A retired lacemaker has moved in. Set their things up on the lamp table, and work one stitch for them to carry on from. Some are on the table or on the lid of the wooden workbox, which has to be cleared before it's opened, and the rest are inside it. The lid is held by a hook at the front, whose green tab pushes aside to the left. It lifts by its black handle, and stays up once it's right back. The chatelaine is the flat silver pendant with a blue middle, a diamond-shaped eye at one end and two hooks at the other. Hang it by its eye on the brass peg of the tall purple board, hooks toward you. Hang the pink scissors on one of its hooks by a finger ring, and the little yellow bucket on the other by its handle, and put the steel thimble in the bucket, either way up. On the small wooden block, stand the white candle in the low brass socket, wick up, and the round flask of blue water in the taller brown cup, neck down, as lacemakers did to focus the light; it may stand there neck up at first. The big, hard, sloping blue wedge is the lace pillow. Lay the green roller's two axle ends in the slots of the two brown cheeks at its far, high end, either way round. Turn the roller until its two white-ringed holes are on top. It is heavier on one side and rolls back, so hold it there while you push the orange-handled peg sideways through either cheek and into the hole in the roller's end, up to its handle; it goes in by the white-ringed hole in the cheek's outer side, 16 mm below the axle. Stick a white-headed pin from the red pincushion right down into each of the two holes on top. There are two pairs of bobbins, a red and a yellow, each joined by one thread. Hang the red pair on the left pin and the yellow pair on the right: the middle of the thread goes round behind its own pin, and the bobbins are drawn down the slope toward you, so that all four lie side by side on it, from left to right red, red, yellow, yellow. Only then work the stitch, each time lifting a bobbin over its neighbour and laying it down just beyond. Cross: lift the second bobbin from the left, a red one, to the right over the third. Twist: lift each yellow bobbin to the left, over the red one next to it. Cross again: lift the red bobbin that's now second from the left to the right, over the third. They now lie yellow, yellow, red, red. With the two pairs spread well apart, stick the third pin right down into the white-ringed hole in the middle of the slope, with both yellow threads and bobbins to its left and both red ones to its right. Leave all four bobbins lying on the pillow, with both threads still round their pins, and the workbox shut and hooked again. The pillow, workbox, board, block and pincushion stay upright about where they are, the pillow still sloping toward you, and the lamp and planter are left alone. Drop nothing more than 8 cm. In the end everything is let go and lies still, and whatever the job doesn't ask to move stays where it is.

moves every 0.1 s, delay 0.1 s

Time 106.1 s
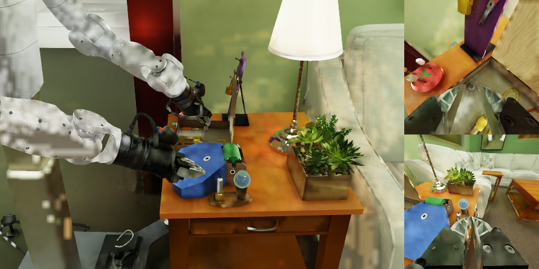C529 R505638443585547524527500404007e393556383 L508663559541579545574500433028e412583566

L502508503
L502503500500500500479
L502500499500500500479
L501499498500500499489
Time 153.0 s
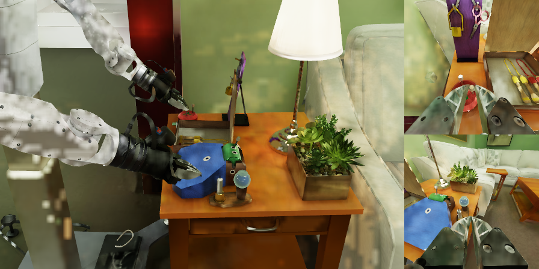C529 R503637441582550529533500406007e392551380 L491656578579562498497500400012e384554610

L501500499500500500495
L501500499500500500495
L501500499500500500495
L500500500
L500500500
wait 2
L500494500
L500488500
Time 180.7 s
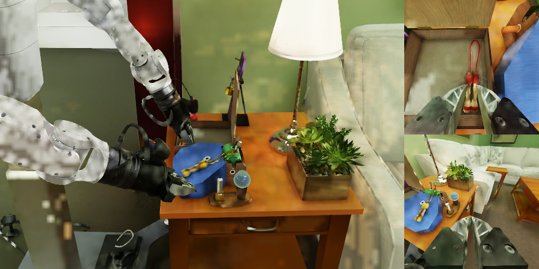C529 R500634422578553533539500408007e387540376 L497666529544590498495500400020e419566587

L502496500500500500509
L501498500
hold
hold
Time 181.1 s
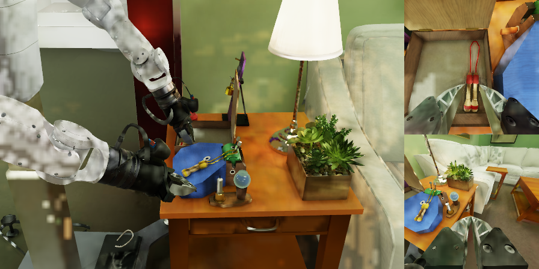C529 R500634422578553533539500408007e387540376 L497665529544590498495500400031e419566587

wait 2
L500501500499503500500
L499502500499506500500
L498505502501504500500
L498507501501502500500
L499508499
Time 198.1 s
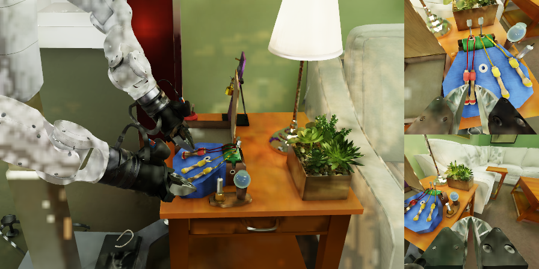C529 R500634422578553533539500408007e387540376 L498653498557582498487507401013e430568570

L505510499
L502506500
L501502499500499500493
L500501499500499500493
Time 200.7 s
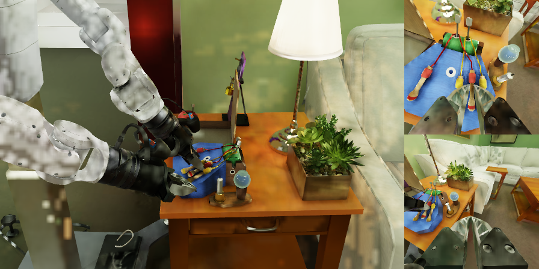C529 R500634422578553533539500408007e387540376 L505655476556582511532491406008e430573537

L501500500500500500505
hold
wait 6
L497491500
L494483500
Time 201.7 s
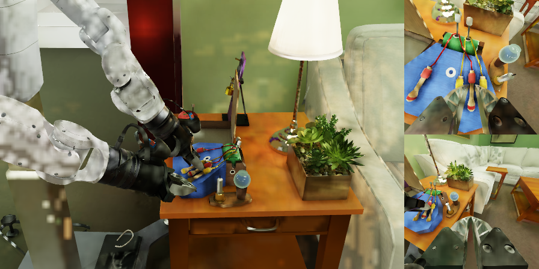C529 R500634422578553533539500408007e387540376 L504655476556582511532491406013e430573538

L487485506500504500500
L481492513501507500500
L481501516502506500500
L485504510502505500500
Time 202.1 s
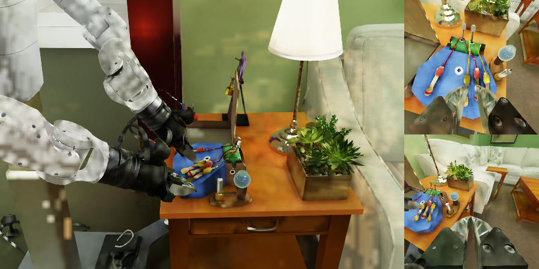C529 R500634422578553533539500408007e387540376 L499650479556582509527492404013e431574545

L492504506
L497502503
hold
hold
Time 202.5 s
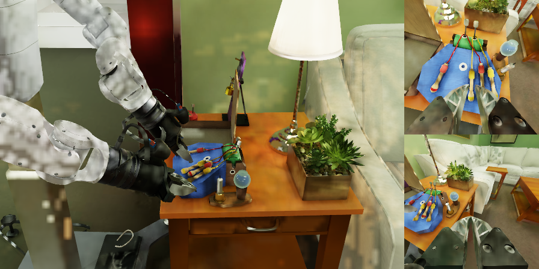C529 R500634422578553533539500408007e387540376 L497651481557582508524493403013e430574549

L502506502
L505511502501501500500
L507515502
L507514501500501500500
L505510501
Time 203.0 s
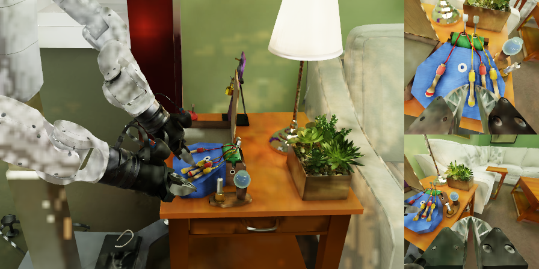C529 R500634422578553533539500408007e387540376 L499655482557582508523493403013e430575548

L502506501
L500502499500501500493
L499501499500501500493
hold
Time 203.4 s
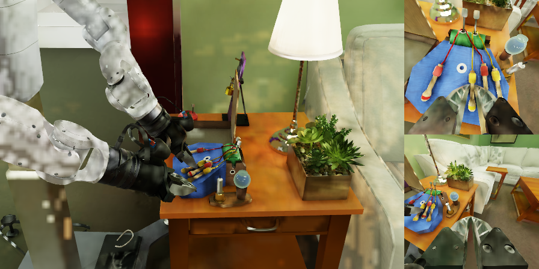C529 R500634422578553533539500408007e387540376 L500657482557582507522493403008e429575547

hold
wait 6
L498493501
L495486502501501500500
L500485513503509500500
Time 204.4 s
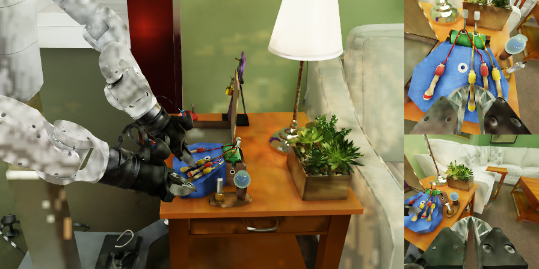C529 R500634422578553533539500408007e387540376 L499656483557582508522494403007e430574550

L506487525506517500500
L511491539508522500500
L512491540509526500500
L513492542509525500500
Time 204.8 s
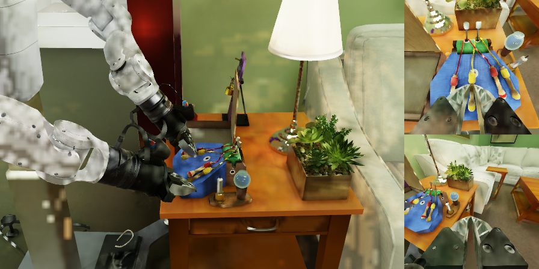C529 R500634422578553533539500408007e387540376 L500653493557582500495503400007e431570564

L513491539508523499500
L512499527506515499500e497487525
L511508516504508500500e497497509
L506510504
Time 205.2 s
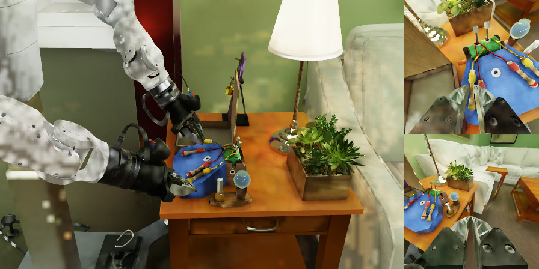C529 R500634422578553533539500408007e387540376 L505652506556583492468513406007e431562578

L505507504
L502503500500500499507
L500501498499500499507
L500500498499500500505
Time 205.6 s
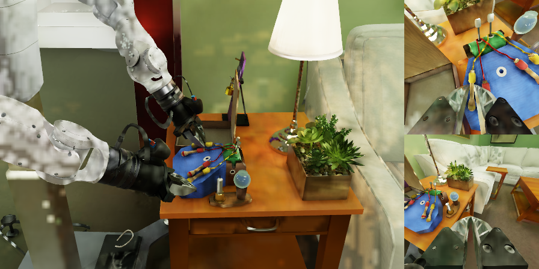C529 R500634422578553533539500408007e387540376 L506655508556583492467514407011e431562578

hold
hold
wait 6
L497492499
L495484499
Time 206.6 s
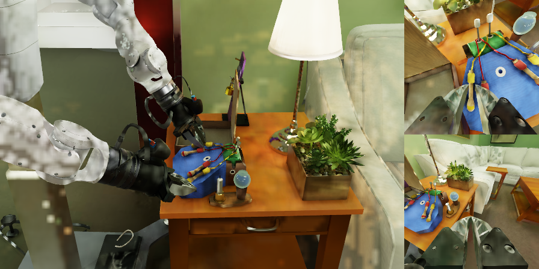C529 R500634422578553533539500408007e387540376 L506654507555583492467513407013e431562578

L494482489498495499500
L494485479496489499500
L491494456491480500500
L492501443489472500500
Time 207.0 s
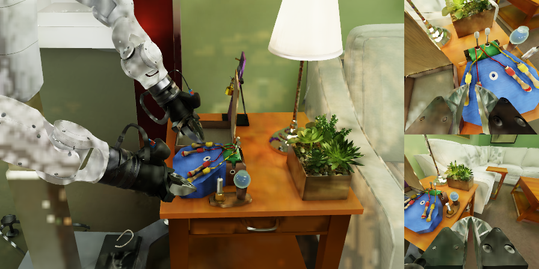C529 R500634422578553533539500408007e387540376 L504648503557582496479510403013e431564573

L490506436488470501500e493534425
L490507439488470501500e488526421
L491507450490474501500
L493506459493479501500
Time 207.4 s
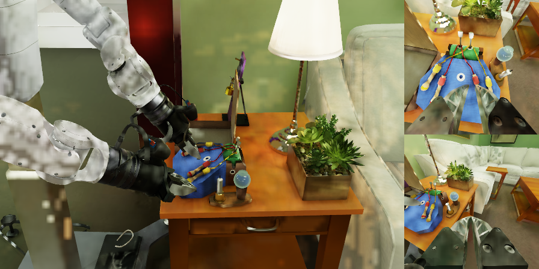C529 R500634422578553533539500408007e387540376 L502649479557582507520494402013e429575547

L496504475496486500500
L497503484497491500500
L498503495499496500500
L499501498
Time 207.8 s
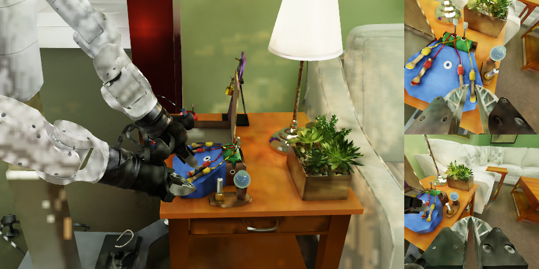C529 R500634422578553533539500408007e387540376 L501650469555582512538488408013e428575532

hold
hold
L502506500500499500500
L504512501
L505514501
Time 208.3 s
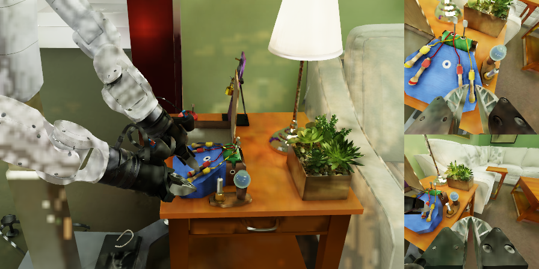C529 R500634422578553533539500408007e387540376 L502651469555582512538488408013e427575530

L506515502
L504510501
L502505501
L500501498499499500492
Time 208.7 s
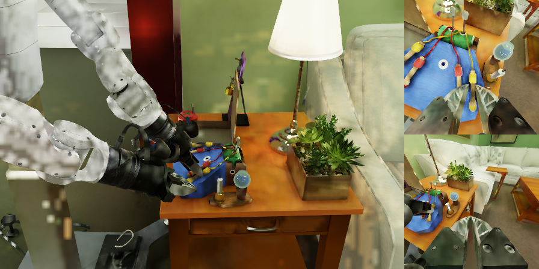C529 R500634422578553533539500408007e387540376 L504656470555582513539488409013e427574528

L499500498499499500492
hold
hold
hold
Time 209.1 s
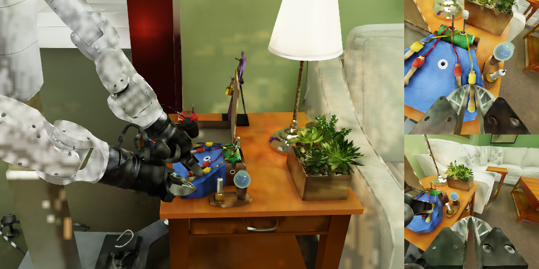C529 R500634422578553533539500408007e387540376 L504656470555582513539488409007e427574528

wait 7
L497493501
L495485502500501500500
L495487516503509500500
L495492530506516500500
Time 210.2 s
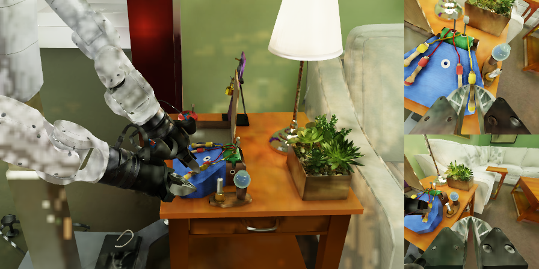C529 R500634422578553533539500408007e387540376 L502653470555583512537488408007e427575533

L495499544508520500500
L495500546508522500500
L495501547508522500500
L495500544508522500500
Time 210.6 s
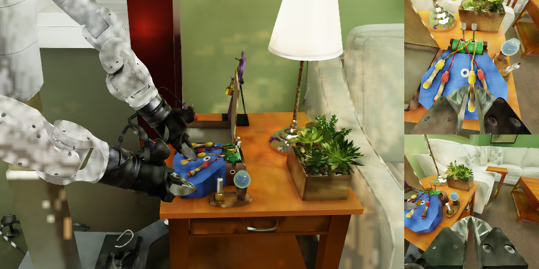C529 R500634422578553533539500408007e387540376 L500652487557582504510498400007e428575554

L500506530506515500500e493495534
L505513518504507499500e494501513
L503514507
L503511507
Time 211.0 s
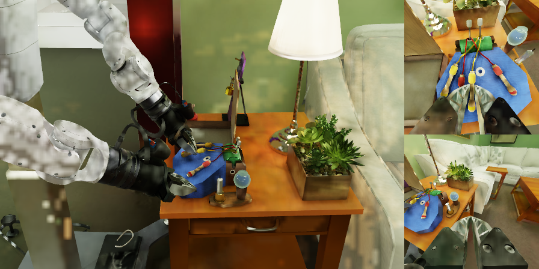C529 R500634422578553533539500408007e387540376 L500655496558582499492504400007e426574566

L502505503501501500507
L500502501500501500507
L500501502500500500506
L501501503
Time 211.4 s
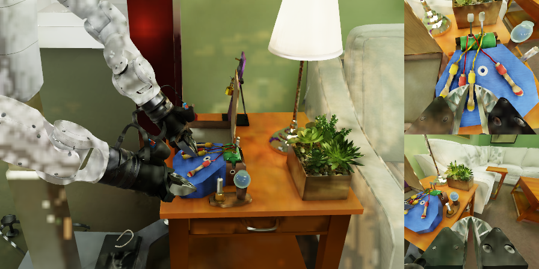C529 R500634422578553533539500408007e387540376 L500657497557582499491505400013e426574567

L501501503
L501501502
hold
hold
hold
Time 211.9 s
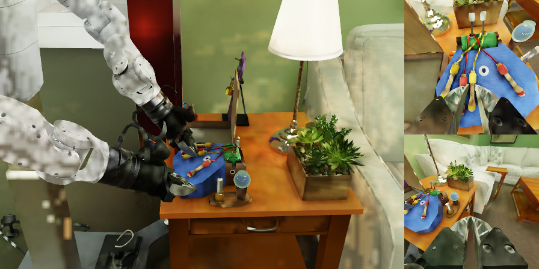C529 R500634422578553533539500408007e387540376 L500657497557582499492505400014e426574567

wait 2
L497493500
L495486500
L491484505501503500500
L489486511501505500500
L491493513501504500500
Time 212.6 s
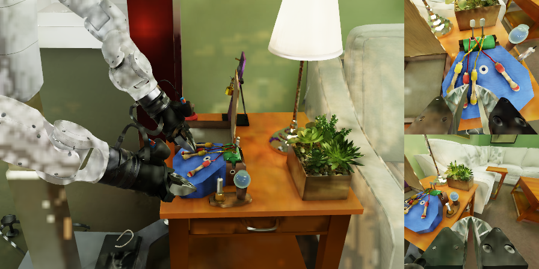C529 R500634422578553533539500408007e387540376 L498652499558582499490506401014e425573570

L493499510501504501500
L495501504
L498500502
hold
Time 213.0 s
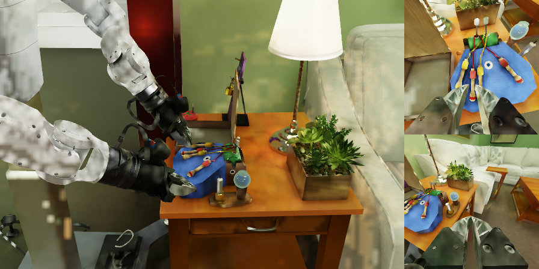C529 R500634422578553533539500408007e387540376 L496651502557582498486507401014e424571575

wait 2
L503505499
L506510499
L508513499
L508513499
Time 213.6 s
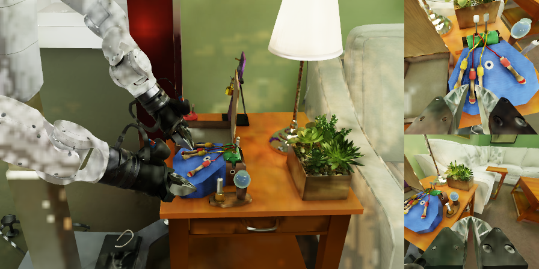C529 R500634422578553533539500408007e387540376 L497654502557582497485507401014e424571574

L506508499
L504504499
L502501498500500499492
L501500498500500499492
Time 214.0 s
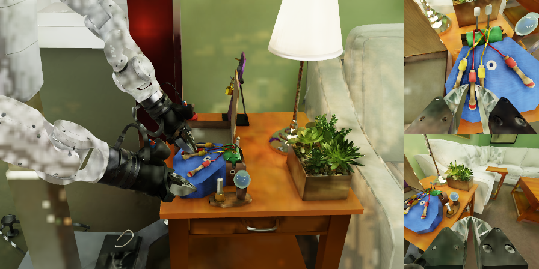C529 R500634422578553533539500408007e387540376 L499657502557582498485507401012e425572572

hold
hold
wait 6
L497493499
L495486498
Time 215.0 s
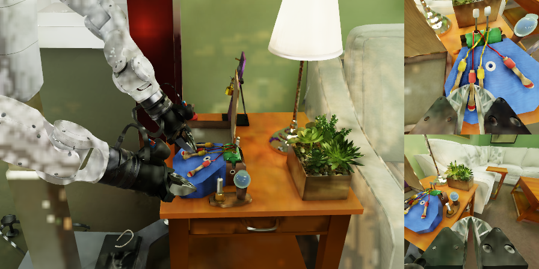C529 R500634422578553533539500408007e387540376 L499657502557582498485507401007e425572571

L497487483497492500500
L502491470494484500500
L501496457491482500500
L503499459492481500500
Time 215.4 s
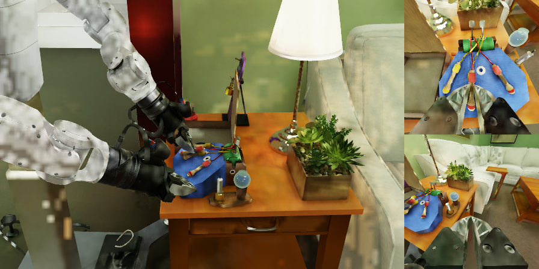C529 R500634422578553533539500408007e387540376 L498653494558582502500502400007e425575564

L504507471495486500500
L506512483497492500500e495508471
L505513497499496500500e494505486
L502509499
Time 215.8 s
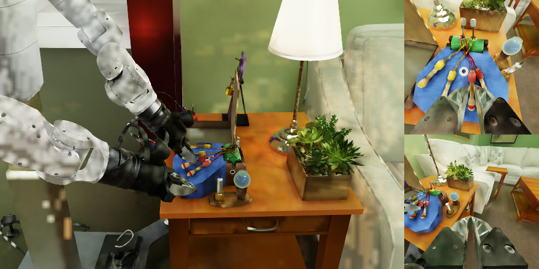C529 R500634422578553533539500408007e387540376 L500655483558581506517496401007e425578550

L501504501500499501507
L501501500500500500507
L501500500500500500505
hold
